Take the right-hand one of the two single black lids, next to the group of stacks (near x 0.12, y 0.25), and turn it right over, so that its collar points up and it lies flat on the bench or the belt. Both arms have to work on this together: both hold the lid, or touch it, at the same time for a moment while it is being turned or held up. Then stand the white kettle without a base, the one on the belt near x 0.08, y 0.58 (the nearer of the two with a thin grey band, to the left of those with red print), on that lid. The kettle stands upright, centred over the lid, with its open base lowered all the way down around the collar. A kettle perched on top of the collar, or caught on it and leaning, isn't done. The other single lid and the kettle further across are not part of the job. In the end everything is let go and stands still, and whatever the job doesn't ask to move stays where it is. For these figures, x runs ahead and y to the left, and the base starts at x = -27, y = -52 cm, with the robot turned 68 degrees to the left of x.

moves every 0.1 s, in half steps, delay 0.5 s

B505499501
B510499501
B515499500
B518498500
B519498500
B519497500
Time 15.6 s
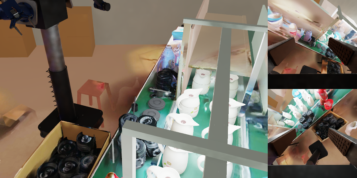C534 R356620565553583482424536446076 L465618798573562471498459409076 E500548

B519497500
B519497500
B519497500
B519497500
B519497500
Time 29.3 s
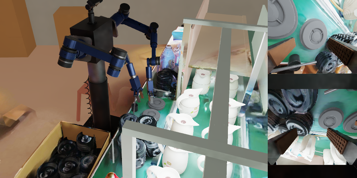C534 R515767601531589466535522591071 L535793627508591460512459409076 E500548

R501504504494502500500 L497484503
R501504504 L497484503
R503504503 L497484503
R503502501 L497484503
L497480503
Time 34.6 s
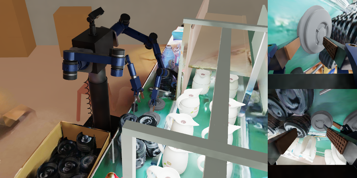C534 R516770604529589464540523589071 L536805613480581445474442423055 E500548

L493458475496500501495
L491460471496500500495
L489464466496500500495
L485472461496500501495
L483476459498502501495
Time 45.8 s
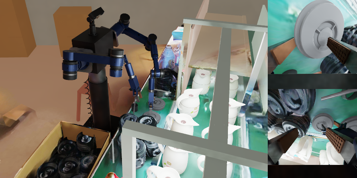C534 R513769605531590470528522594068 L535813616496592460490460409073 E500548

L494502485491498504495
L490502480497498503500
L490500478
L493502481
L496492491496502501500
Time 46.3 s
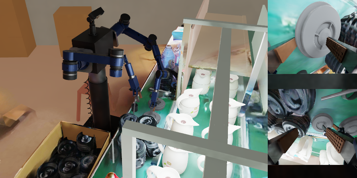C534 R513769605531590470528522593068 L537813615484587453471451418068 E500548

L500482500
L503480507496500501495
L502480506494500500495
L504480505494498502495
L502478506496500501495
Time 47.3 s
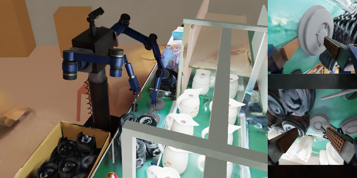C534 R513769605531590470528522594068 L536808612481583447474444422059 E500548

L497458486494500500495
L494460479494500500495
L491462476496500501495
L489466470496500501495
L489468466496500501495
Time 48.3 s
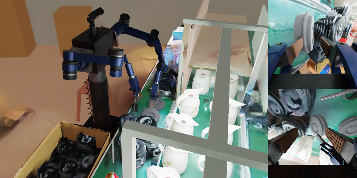C534 R513769605531590470528522594068 L535789606479576438475435428042 E500548

L489488470
L493492481
L495498493
hold
hold
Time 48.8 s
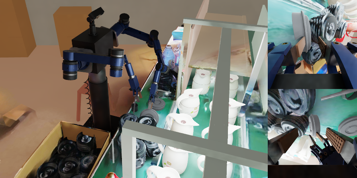C534 R513769605531590470528522594068 L531783596478574437476433430032 E500548

hold
R510524492
R520548486498498501500
R519560482496496501494
R517562483498496501494
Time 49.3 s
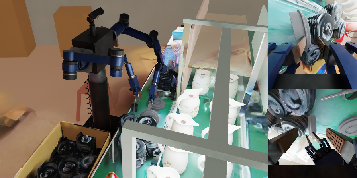C534 R513769605531590470528522594068 L530782593478574437476433430030 E500548

R515558484499498503493
R515552484
R513544484
R511540485
R510538488
R510538488
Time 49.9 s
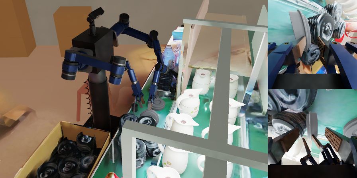C534 R519781600532589469526523594063 L529782593478574437476433430030 E500548

R510538488
R510538486
R505524492
R501508497
hold
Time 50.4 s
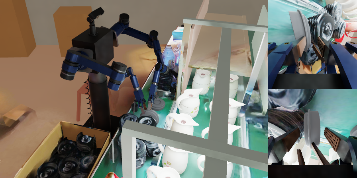C534 R523792596532589469526524594062 L529782593478574437476433430030 E500548

hold
R500500500500500500460
R500500500500500500460
R500500500500500500460
R500500500500500500460
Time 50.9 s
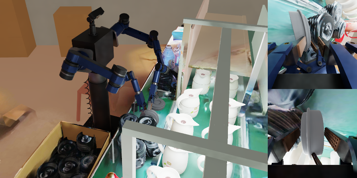C534 R524798594531590469526524594062 L529782593478574437476433430030 E500548

R500502500500500500460
R500502500500500500460
hold
hold
hold
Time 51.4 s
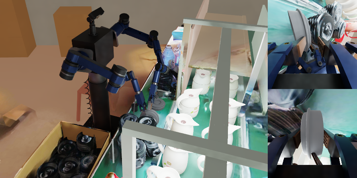C534 R524797594532589469525524594041 L529782593478574437476433430030 E500548

hold
L508474522500500500507
L517448545500500500507
R501488504 L526436557501496504514
R503474507 L523434562503490507510
R506452515 L520452552506476517509
R507436519502498499490 L514470542510468526500
R506438515516490498490 L509474541513462534507
R503446507529482498490 L509472546512456538505
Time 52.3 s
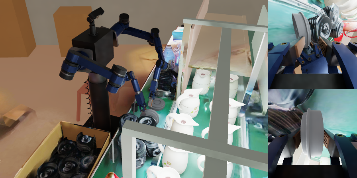C534 R524797594531590469526524594041 L531775599478574437477433429037 E500548

R502452495540478498490 L509472548512454538507
R500456494547474499490 L509474548515454539505
R499456485549474499490 L511474545515456539507
R499456485548476497490 L511472545514456537505
R500456487546476498490 L509472548514454537507
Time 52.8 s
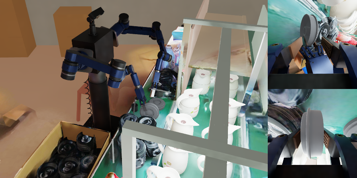C534 R524786600532591475522518596042 L534765611478575438509438422048 E500548

R498458490546472498490 L509472548512456538505
R506472498524464491490 L511474545512458538507
R515486505504458482490 L510474543513458536505
R512494521493452477490 L507480536511466528505
R514498520489454476490 L506484528508476521500
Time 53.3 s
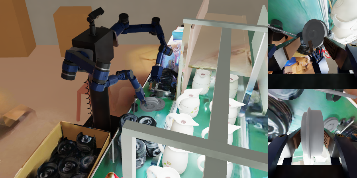C534 R523772602533590530492471595042 L537757624477575438567465434058 E500548

R513498523489452476490 L503492514504488509500
R514498525488452475490
R514498525488452475490
R513500523488450475490
R513500523489456476490
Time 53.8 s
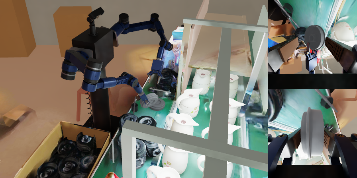C534 R525767603527581552451465580042 L538750635476575438592497461066 E500548

R510498522490460480490
R508500514495472487490
R505500509497486493490
R501500504499494496490 L496516489
L491530476
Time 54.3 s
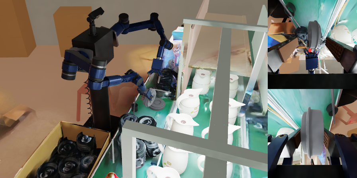C534 R528767608523581554417488554042 L538750636476575438593500464066 E500548

L487536471
L487536471
L487536471
L487536471
L488536473
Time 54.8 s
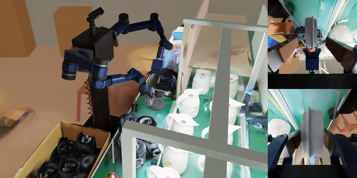C534 R529767612520582554406500534042 L538751634476574438593499464066 E500548

L488536473
L492520484
L496506495
hold
hold
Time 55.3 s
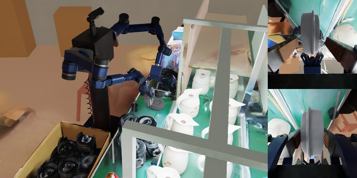C534 R529767612520582554406500534042 L535760627476575438593500464066 E500548

hold
L500502500500500500460
L500500500500500500460
L500500500500500500460
L500502500500500500460
L500502500500500500460
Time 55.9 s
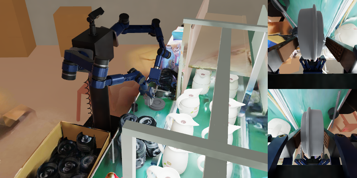C534 R529767612520582554406500534042 L533764624476574438593500464066 E500548

L498500501500500500460
hold
hold
hold
hold
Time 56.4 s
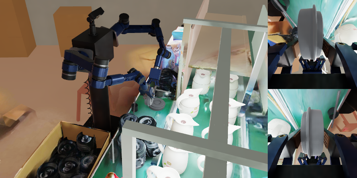C534 R529767612520582554406499535042 L533764624476574438593500464041 E500548

R500502500500500500523
R500502500500500500523
R500500500500502500521
R500500500501502502507
hold
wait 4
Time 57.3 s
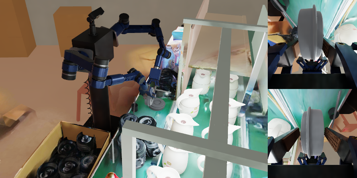C534 R529767612520582554406500534062 L534764624476574438594500465041 E500548

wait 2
R492470479
R485440461
R483430442 L500502500501498502490
R479430431 L500504500501496504490
R474444418 L499510498501486515490
R469458411 L499518496502474523490
R467466406499502498505 L497526497503464531490
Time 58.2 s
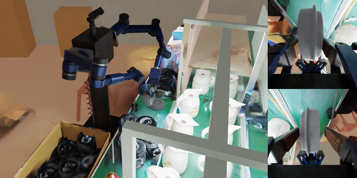C534 R528763610519582555406499534062 L534764624476574438594500465041 E500548

R467468406499502498505 L496530495503460537490
R466470410500502500506 L494534496505458541490
R468472414 L494532496505458541490
R482484447 L497532497504458539490
R497494480 L497534497504458539490
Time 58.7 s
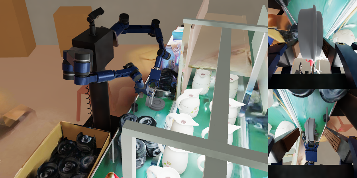C534 R521749592519582554406500533062 L534765624476573436596509475041 E500548

R499498496 L494534496505458541490
L494532496505458541490
L494534496502458540490
L493538494500458540490
L494550489497464542490
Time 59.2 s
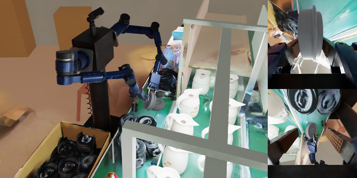C534 R513742571520582554406500535067 L533774622478566428587547517041 E500548

L495538493497480525490
L497534493496482523490
L501532491495482521490
L496540491495480527490
L496536491494482524490
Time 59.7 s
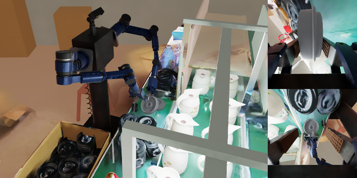C534 R513742571520582554406500535067 L532782619483560421552573544041 E500548

L496544489494478528490
L496536491496482523490
L497534493496484519490
L499538492493484520490
L498538494497490514490
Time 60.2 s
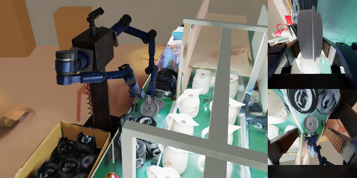C534 R513742571520582554406500535067 L533791617486552416529583547041 E500548

L497534499
L498518501
L498506501
hold
hold
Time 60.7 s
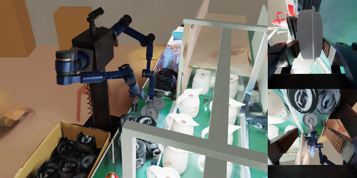C534 R513742571520582554406500535067 L533800614490545411507589545042 E500548

L499500496
L499498492503498501490
L498496490505500502514
L499496492505500502506
L499496492506500498528
L498496490506498500523
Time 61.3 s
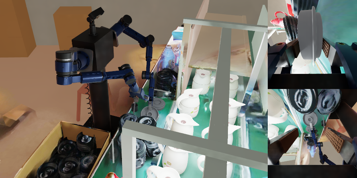C534 R513742571520582554406500535067 L533803614490545411506589545042 E500548

L500504496515498499519
L501510502523500498506
L499512503528498496500
L501516504534498494500
L503522507538500492500
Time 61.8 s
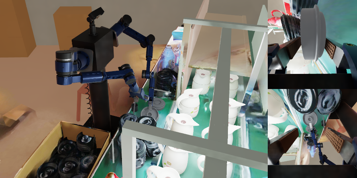C534 R513742571520582554406500534067 L533803612490550414506587549060 E500548

L498518505535500497500
L497522510533500496500
L500522511533500496500
L499520515531500497500
L500516517526500496500
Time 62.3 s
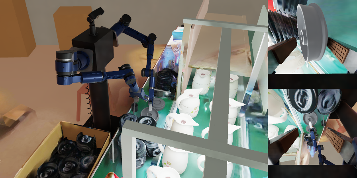C534 R513742571520582554406500534067 L534807614492571430508571570071 E500548

L501498521518500497500
L500480523513500500500
L503454520506500500500
L503432514
L515424511487500505500
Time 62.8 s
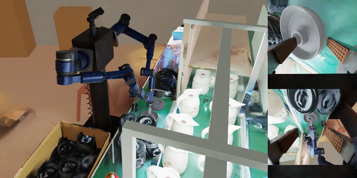C534 R513742571520582554406500534067 L533813619495589455510546588071 E500548

L523424511476502509500
L541426517463498510495
L551426517452496509495
L564434527449488506492
L571440529448480505495
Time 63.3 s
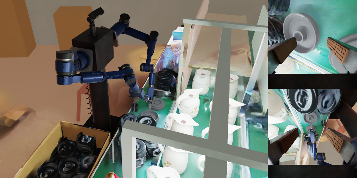C534 R513742571520582554406500534067 L534803623495592460511540591071 E500548

L575452534452476499493
L580458532456470495495
L577468529459466488493
L580476525463460486495
L578484520468458484493
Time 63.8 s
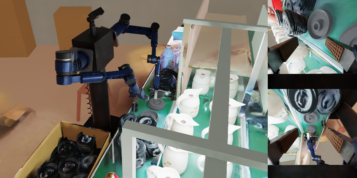C534 R513742571520582554406500535067 L544784625490571430506571570065 E500548

L573492513473458480495
L568498504480458480494
L561504496486458480500
L544506492489464483500
L528506489493472488500
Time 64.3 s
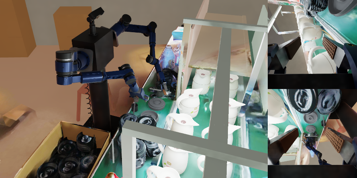C534 R513742571520582554406500534067 L567770632523531408501595532053 E500548

L512506493496486495500
L500504496
hold
hold
hold
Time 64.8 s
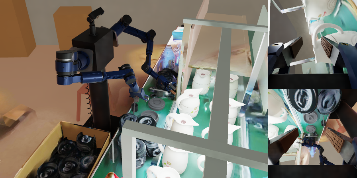C534 R513742571520582554406500534067 L584768633559508420512598519047 E500548

L514510480
L528518460
L531514452
L532508454
L533504456
L531504456
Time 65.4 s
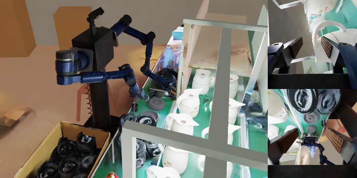C534 R513742571520582554406500534067 L586769632562507422512598518047 E500548

L526502460
L525502465
L514500480
L502500495
hold
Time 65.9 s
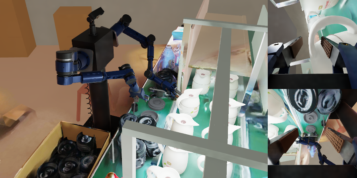C534 R513742571520582554406500534067 L595772621563507422512598518047 E500548

hold
L500500500500500500460
L500500500500500500460
L499500498500500500466
L500500500500500500480
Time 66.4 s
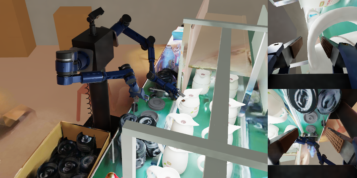C534 R513742571520582554406500534067 L599773616563507422512598518047 E500548

L500500500500500500480
L500502500500500500480
hold
hold
hold
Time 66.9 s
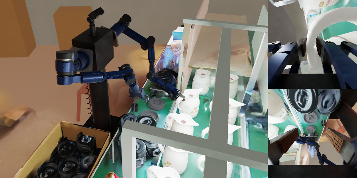C534 R513742571520582554406500534067 L599773616563507422512598519021 E500548

hold
L500480500
L500458500
L500434500
L500420500
L468428499501510497490
L439444502500518496490
L419468505500522496490
L405486504502524495490
L401496503503524497490
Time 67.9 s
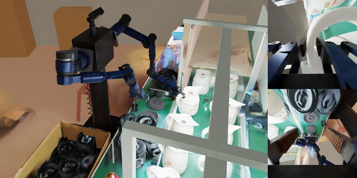C534 R513742571520582554406500534067 L598764615562508422510598518021 E500548

L401496503500524496490
L401496503500524496490
L398498502502526493490
L400500501501526491490
L400506501500524489490
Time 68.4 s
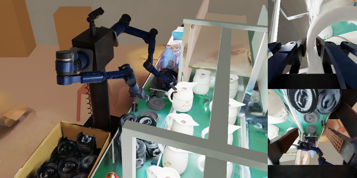C534 R513742571520582554406500534067 L578754615547507412515598516021 E500548

L399508499500526487490
L399510497499526485490
L399514497498526484490
L399516497497526482490
L399516497497526482490
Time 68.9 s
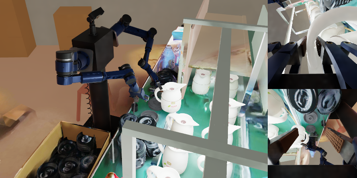C534 R513742571520582554406500534067 L551753615525505403524596511021 E500548

L398516496497526482490
L400518495497524482490
L400520495498522484490
L407524497498512490490
L416526499
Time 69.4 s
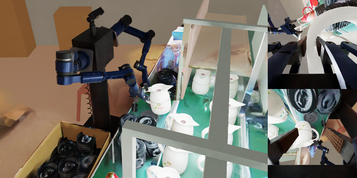C534 R513742571520582554406500534067 L524756615502502400539592502021 E500548

L452516499
L487504499
hold
hold
hold
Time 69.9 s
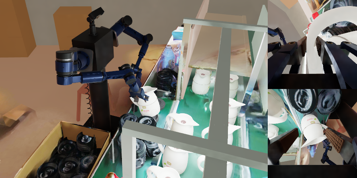C534 R513742571520582554406500534067 L499761614485501401549587494021 E500548

L501512504501500502490
L505526509502500506490
L510530509503500507490
L511528507502500506490
L519516499
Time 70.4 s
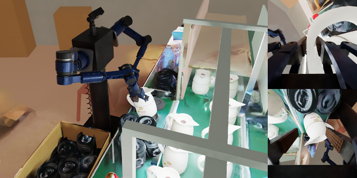C534 R513742571520582554406500534067 L495762614485501401549587494021 E500548

L525506493503500501490
L526500490
L526500490501500502490
L528500489503500507490
L528498489504500511490
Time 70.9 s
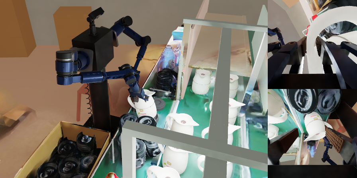C534 R513742571520582554406500534067 L497768615485502401544590495021 E500548

L528496489504500511490
L528496489505500513490
L528498489506500515490
L528498489505500513490
L522502492504500511490
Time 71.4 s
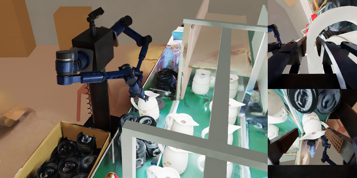C534 R513742571520582554406500534067 L504768613485504401539592497021 E500548

L519506493504500509490
L511510496
L505512496
L501508497
hold
